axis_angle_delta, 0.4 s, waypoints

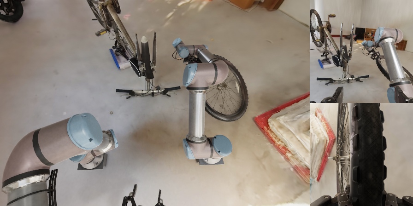R 711 -434 273, -21 -70 -68, 30 61 -73, 50. L -186 13 582, 93 -24 -30, -22 -97 10, 87. Camera -172 -5 1198, 50 -3 -87, -4 -100 1

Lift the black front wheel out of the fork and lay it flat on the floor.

right position: 2.0 3.4 -10.1; rotation: -0.85 0.52 0.03 10.6; gripper: 1.0
left position: 0.0 0.0 0.0; gripper: 8.8
